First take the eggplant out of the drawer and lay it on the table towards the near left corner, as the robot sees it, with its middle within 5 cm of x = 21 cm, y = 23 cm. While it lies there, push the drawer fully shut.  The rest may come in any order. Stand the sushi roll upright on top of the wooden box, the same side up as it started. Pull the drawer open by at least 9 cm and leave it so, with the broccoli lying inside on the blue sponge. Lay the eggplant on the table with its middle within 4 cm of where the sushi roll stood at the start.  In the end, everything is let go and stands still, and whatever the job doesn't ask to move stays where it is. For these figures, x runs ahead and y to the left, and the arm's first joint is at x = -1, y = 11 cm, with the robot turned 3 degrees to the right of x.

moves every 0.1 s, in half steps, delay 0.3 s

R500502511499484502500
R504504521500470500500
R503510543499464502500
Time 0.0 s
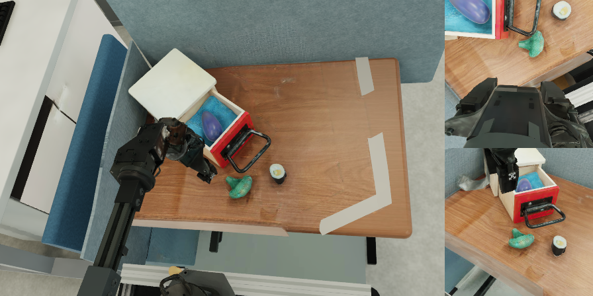C561 R451650319501600510420495560051

R502514560501464503500
R502518569501464503500
R501520571499464502500
R501522571499464502500
R501522571500464500500
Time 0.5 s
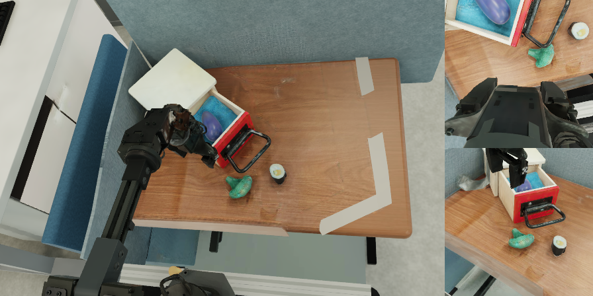C561 R450652327497600506407495535051

R502524569500464500500
R501522562499466502500
R500516539499480502500
R501514531498480499500
R501514531498474499500
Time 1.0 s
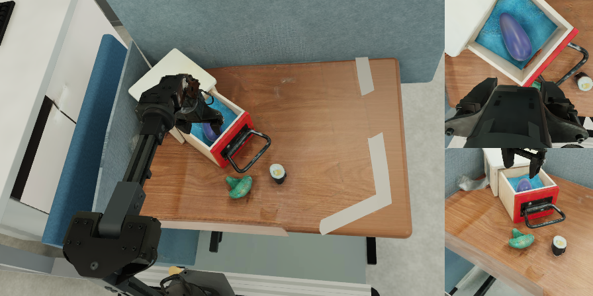C561 R450657343493600503400493504051

R499514532500476500500
R501510518500486500500
R502508510500486500500
R501512507500482500500
R501514507500482500500
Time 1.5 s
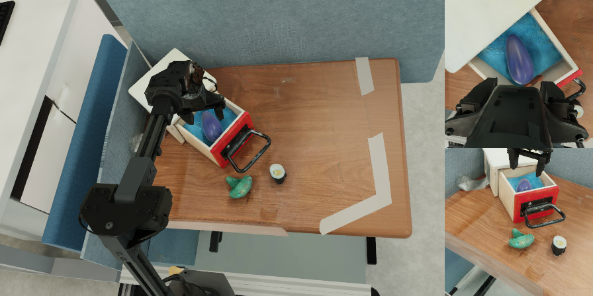C561 R450661351492600500401492487051

R501512507500482500500
R503506508503488499500
R502508505501482498500
R503508503501472498500
R503508503500476500500
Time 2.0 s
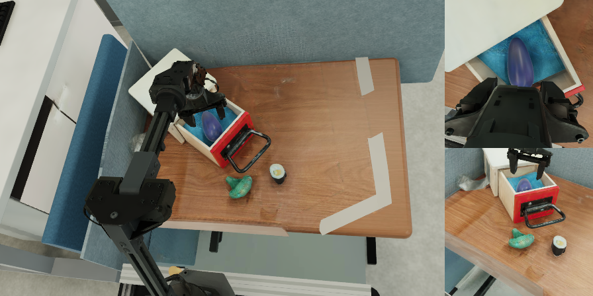C561 R450665352491600497404491474051

R503502503500490500500
R503498503
R504498502
R503496503
R503496503
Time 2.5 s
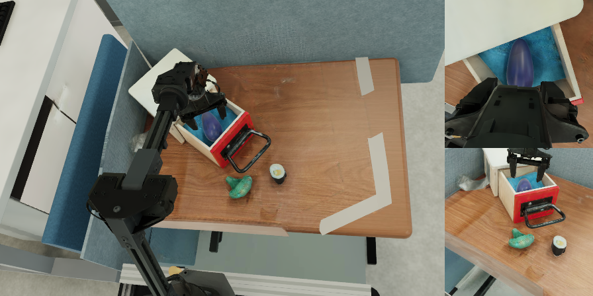C561 R450667352492600495409490460051

R502498501
hold
hold
R502510501
R503520499
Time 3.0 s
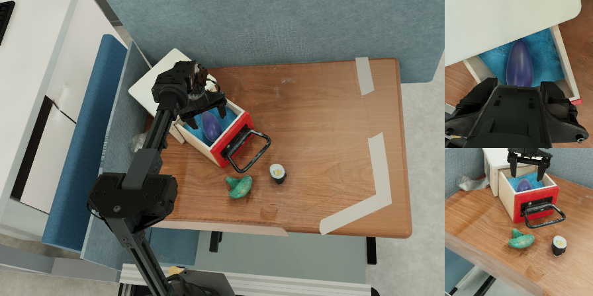C561 R450666353492600495409491460051

R501534498
R502546496
R500540496
R499530497
R500514500502500501474
R500508500502500501474
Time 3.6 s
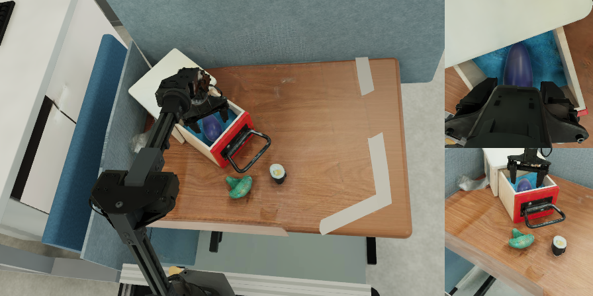C561 R450672353492600495409491459051

R501504498500500500484
R501502498500502500486
R500502500500502500486
R502502501501500498486
R501494498
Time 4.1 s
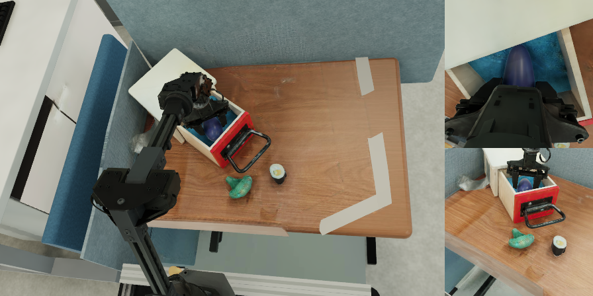C561 R450674353492600495409491459038

R500482500
R500458500
R502434501
R501426503
R500430504
R501450503
R501464503
R500478500
R500486500
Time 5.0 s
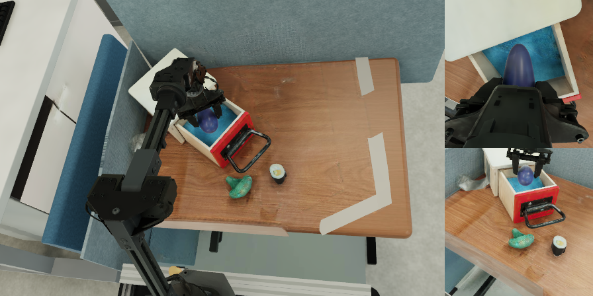C561 R450663352491599494409490459038

R500488500
R500488500
R498488499
R500490500
R497492501
R500496500
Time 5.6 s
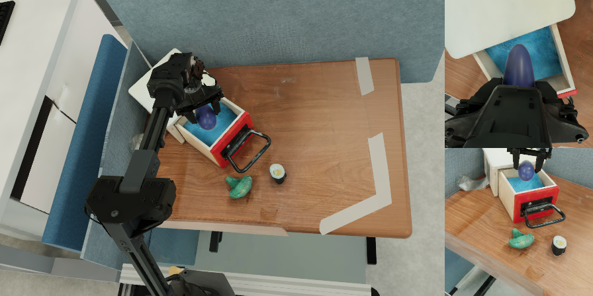C561 R450661352491599494409490459038

hold
hold
hold
hold
hold
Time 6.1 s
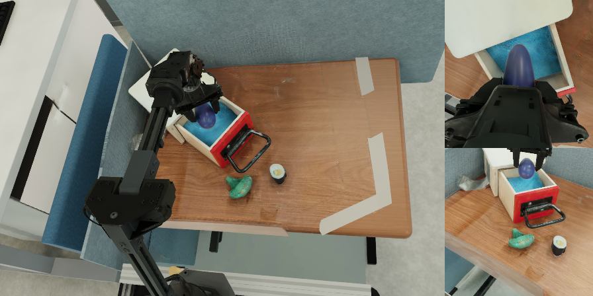C561 R450660352491600495409490459038

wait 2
R498490499
R497478497502500496490
R481476483504500495490
R468480468504500495490
R455500454
R452514450504498495490
R452522450
R451526452
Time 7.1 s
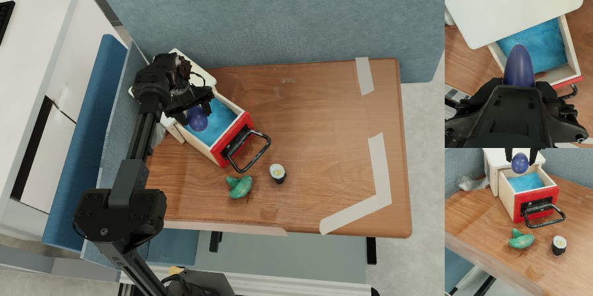C561 R446655348494600495409493460038

R453528453503498497490
R452532450
R466520467
R467524470503498497490
R466534463
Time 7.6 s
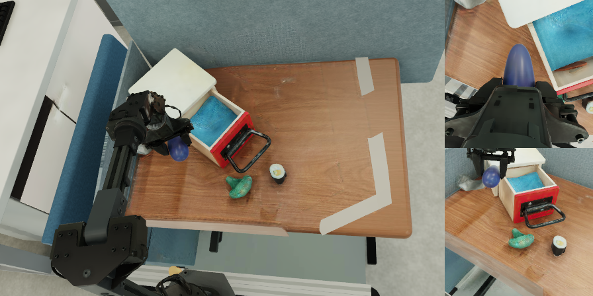C561 R434661335498600496408496460038

R454542451502496496490
R470526469
R473532473
R476540476
R474544471
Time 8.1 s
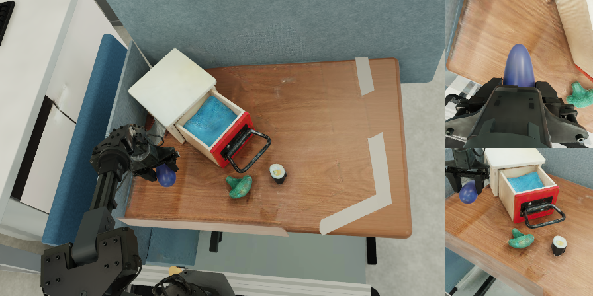C561 R426669326501600497408500460038

R481532478
R489532486
R493534490
R496532494
R498528495
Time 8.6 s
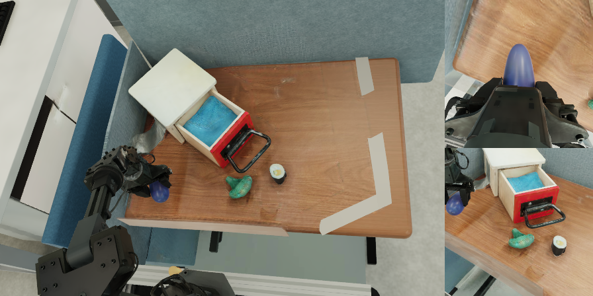C561 R420676320501600500409501460038

R498524495
R498520495
R500520496
R500522496
R501520498
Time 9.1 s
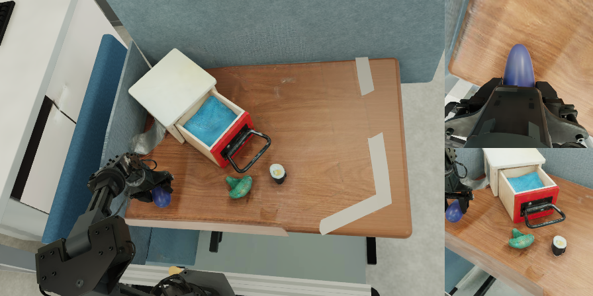C561 R420680320501600500409501459038

R501514498500500500514
R501510498500500500512
R501508498500500500510
R501506498
R501506498
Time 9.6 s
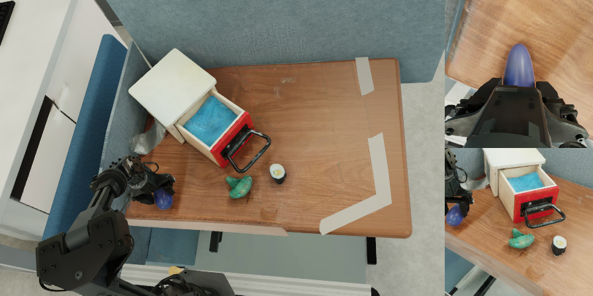C561 R420683319501600500409501459044

R501506498
R501506498
hold
hold
hold
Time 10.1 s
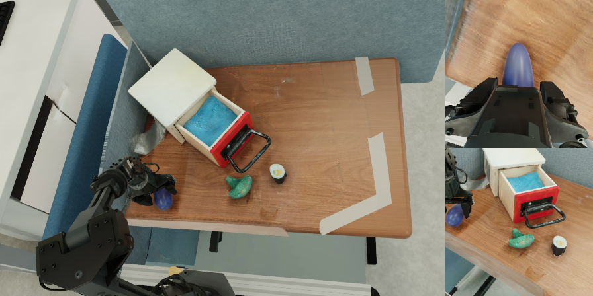C561 R420683319501600500409501460049

hold
R500488500
R501476498
R500450500500498500500
R501428503502496501500
R521428512504486502500
R543438512504480502500
R565460511504486502488
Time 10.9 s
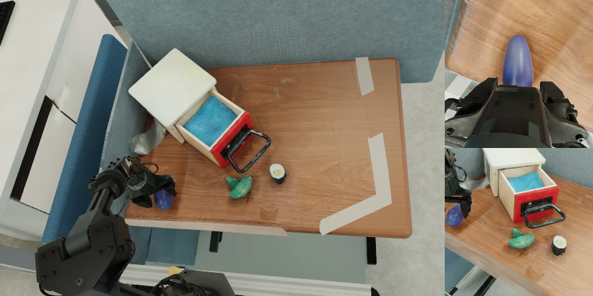C561 R421679318503600497409501459049

R576472512503492503488
R579480509501494503493
R556484507
R556488507501498503486
R564490509502490501486
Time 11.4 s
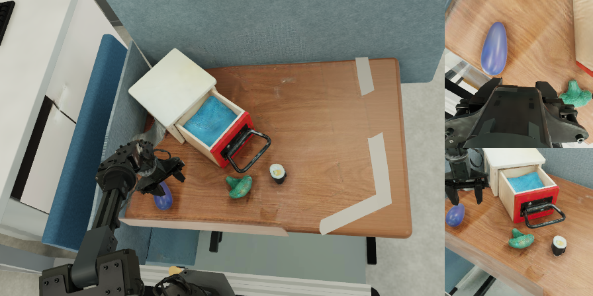C561 R434669320502600499419501441038

R579492509500492500492
R558492508
R557496506501498503486
R565502507499490502486
R580504507499492502492
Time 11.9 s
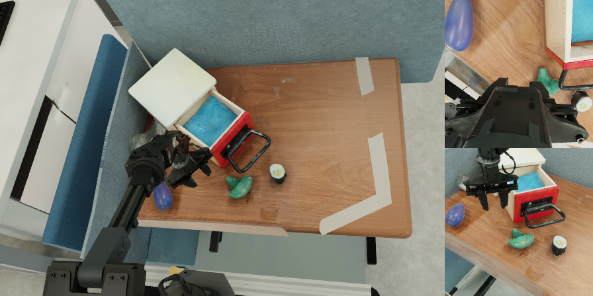C561 R448668323502600501424502435025

R555502505
R554508502499496502488
R562514508499486502488
R550512505499494502500
R545522502
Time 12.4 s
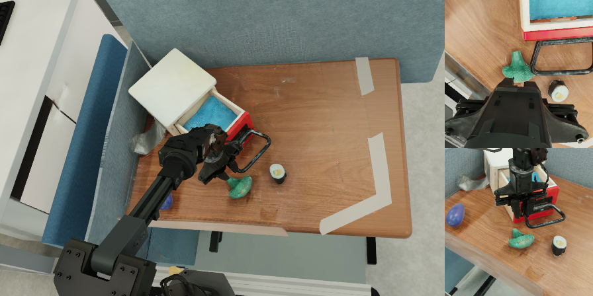C561 R461669324502600500431502428007

R546530505
R537544506
R520550504
R489532519
R472516529
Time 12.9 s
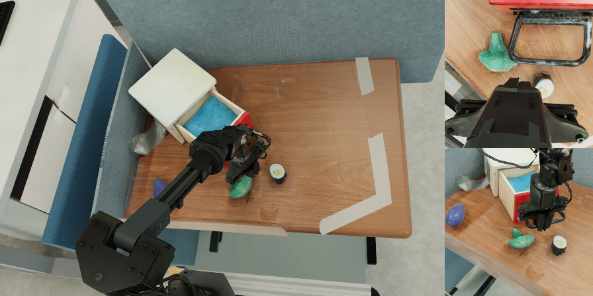C561 R472675325501600499435500424000

R457504542
R445500554
R438496560
R433496562502494501500
R437496557
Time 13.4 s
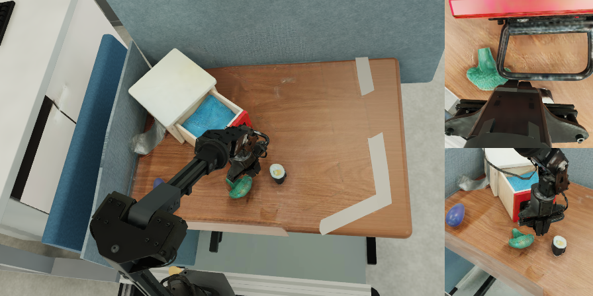C561 R469682329500600498431499427000

R445496550500494500500
R453496541
R461496533
R468496527
R472496523
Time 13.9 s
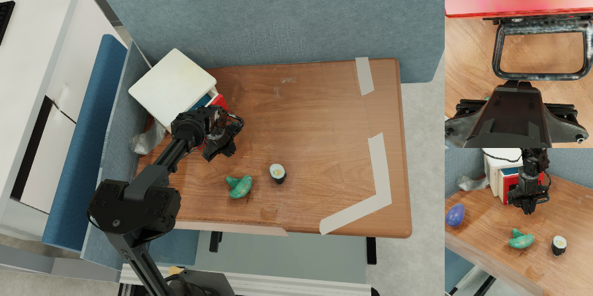C561 R456682341500600499431500427000

R476496520
R479496517
R480496515
R479494517
R477494518
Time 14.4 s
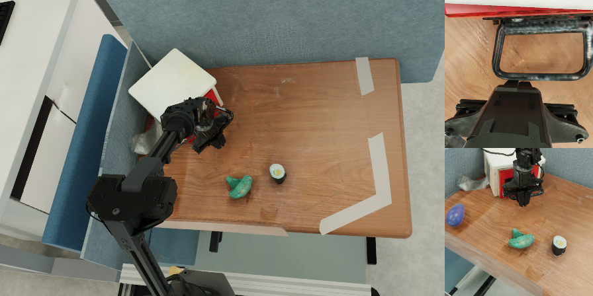C561 R452682346501600499432500427000

R475496517
R478496514
R481494513504496502500
R482494512504496502500
R482494512504496500500
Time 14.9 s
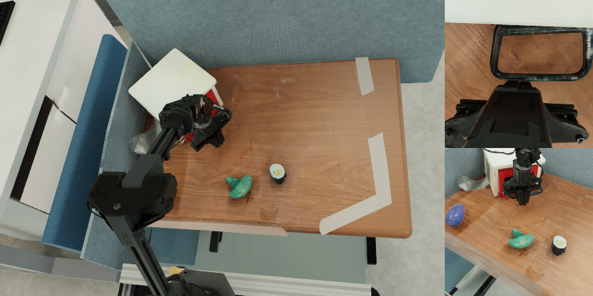C561 R451682347501600497431499428000

R482494512
R483494510504494502500
R485494509
R486496507
R489496506
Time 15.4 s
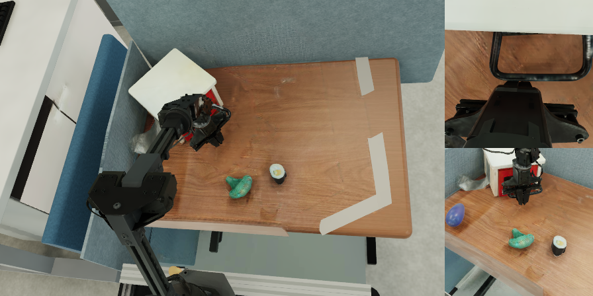C561 R451682348502600497431499428000

R499494497
R507494490
R517484477502494501500
R528478467
R534472447500496500514
R541478428498498499514
R538484438498502499511
R538488445500504500522
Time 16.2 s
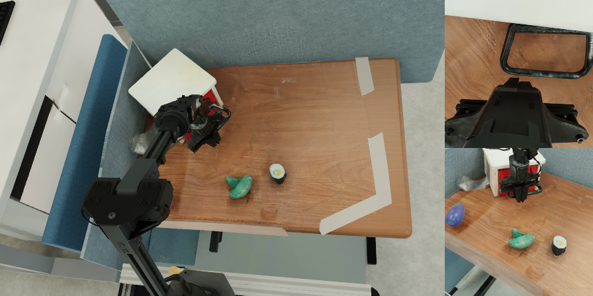C561 R449679345501600500438500421002

R534492447500502500521
R534494447498504499512
R530494457
R528500462500504500500
R525504468
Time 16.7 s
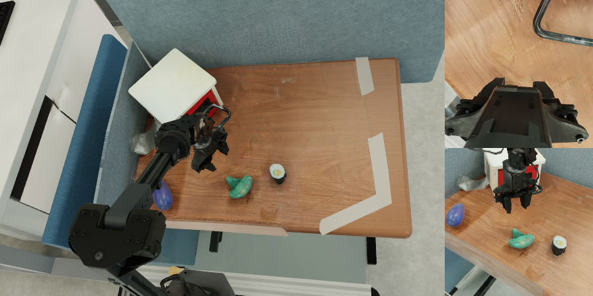C561 R453676332501600500444500417034

R522506470498504499500
R521506472497504501500
R521504477
R521508483498504499500
R519514487498500499500
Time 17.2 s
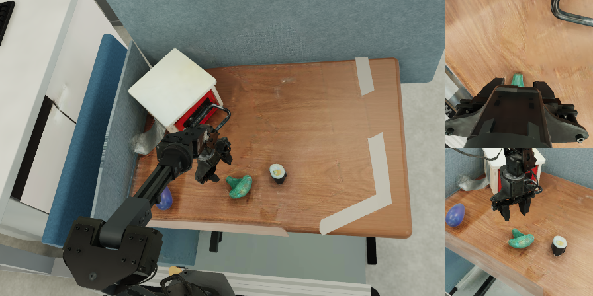C561 R454676328500600500447500415034

R517516486
R518512484
R516508483496506500500
R518508484496506500500
R518508484496506500500
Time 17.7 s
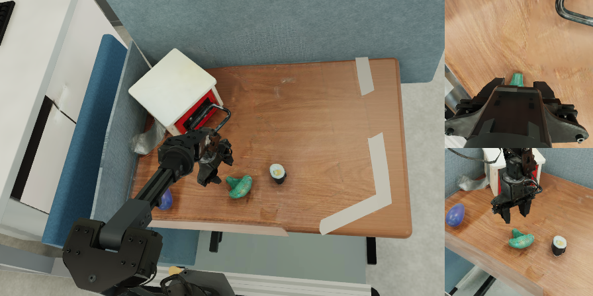C561 R455677328501600502449502414034

R518506484496506500500
R518508484496506500500
R512504488497506501500
R508502492
R504502495
hold
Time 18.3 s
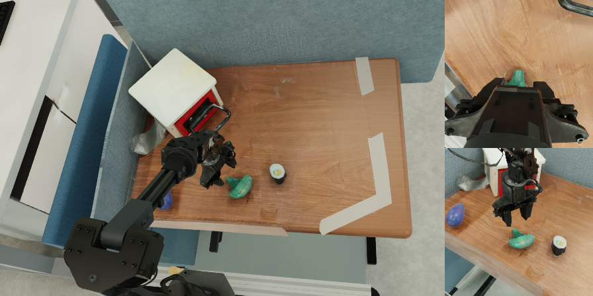C561 R456678326501600501448501415034

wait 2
R496512500
R492522503
R488536503
R490544502
R492540499
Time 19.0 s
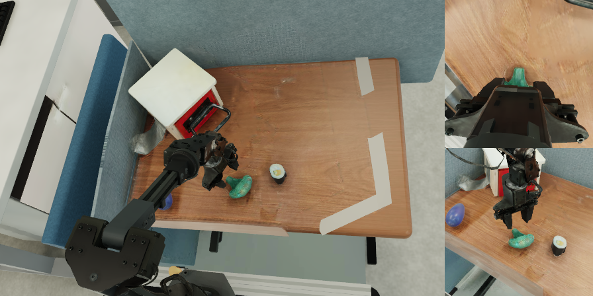C561 R457679326501600501447501415034

R492530499
R493514501497498501473
R493504501499498502473
R495502502500500500479
R494500504500500500479
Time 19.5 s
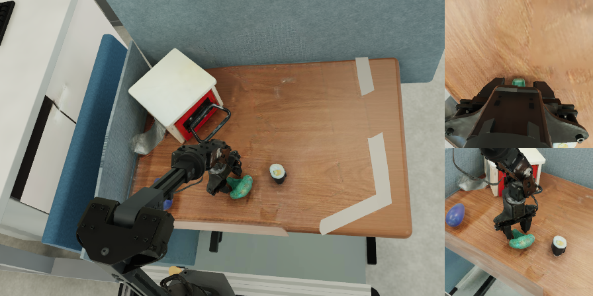C561 R457687326501600500446501416031

R495500502500500500479
R495490502
R495480502
R491464500
R485454495
R486458498
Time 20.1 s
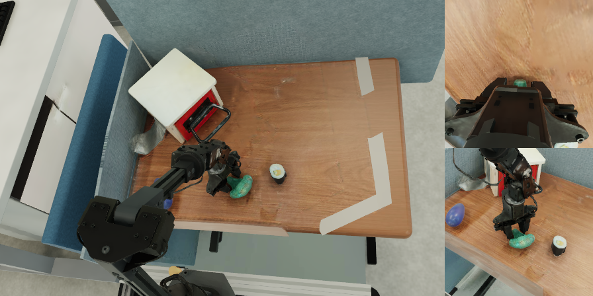C561 R456687326501600500446500416029

R488470497
R494484499
R497490501
R500492500
R500492500
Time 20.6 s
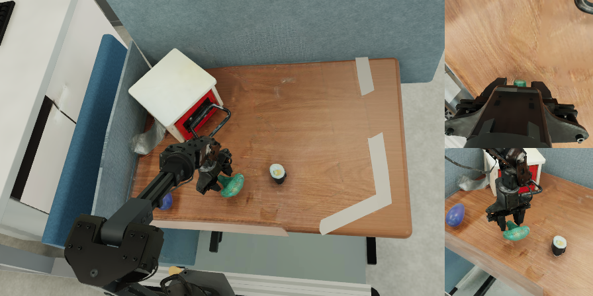C561 R453681325500600500445500416029

R500494500
R499496502
hold
hold
R496500498500514500490
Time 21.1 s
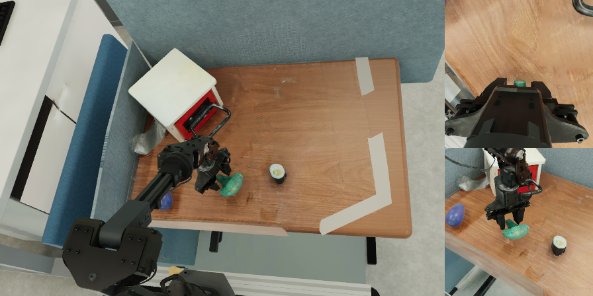C561 R453680325500600500445500416028

R494504495500530500490
R488506497500534500490
R485510495500534500490
R485510495503534499490
R486512496503534499490
R486512496502532501490
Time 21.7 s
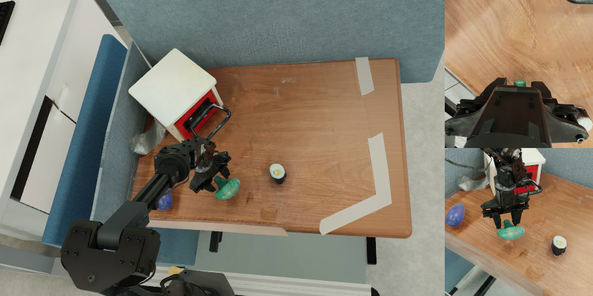C561 R451680324500600498429499430028

R486512496502530501490
R488516497500516500490
R490520498
R492520499
R494522495
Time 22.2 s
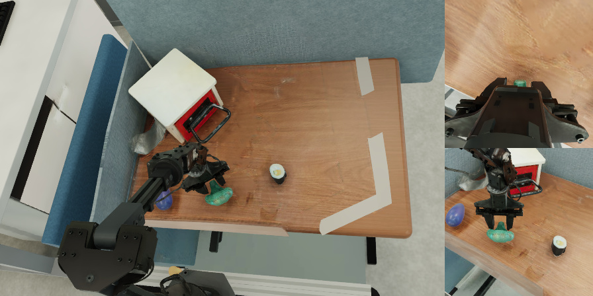C561 R448682322500600499411500454028

R495516498
R498516499
R498520499
R500518500
R501512498500500500514
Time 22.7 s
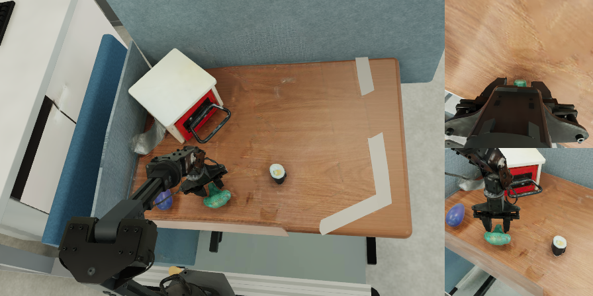C561 R447685322500600500411500454028

R500508500500500500506
R500506500
R501506498
R500506500
R500506500
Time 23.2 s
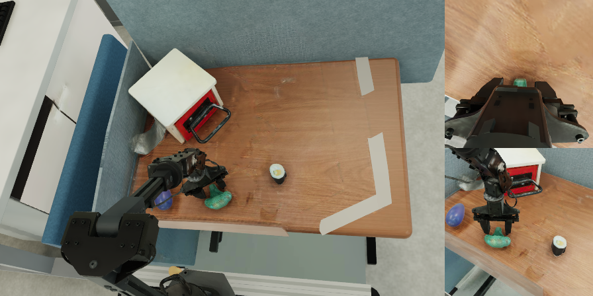C561 R447687322500600500411500454036

hold
hold
hold
hold
hold
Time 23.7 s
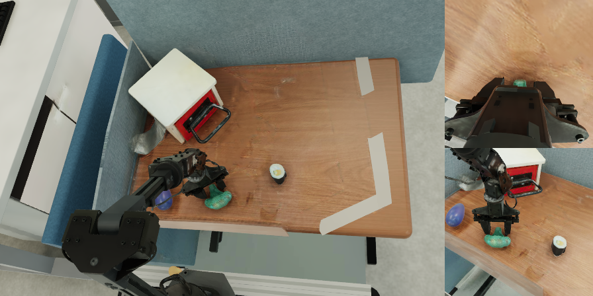C561 R447687322500600499411500454034

R500488500
R500478500
R501460503503502499500
R500446500
R517452506503514499500
R535462511503524499500
R556474512502524501505
R574478511502526501505
R574482511500524500500
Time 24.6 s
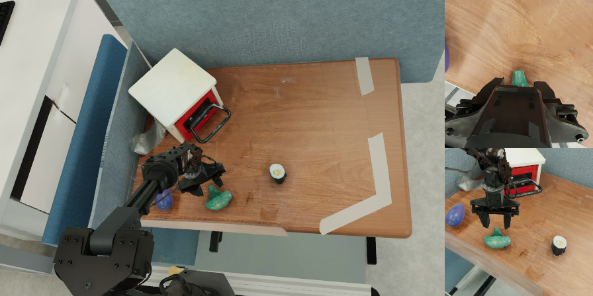C561 R447680321501600498409500458034

R574488511500522500507
R577492510499520502507
R576494506499522502500
R548494501499516502500
R539498500499514502505
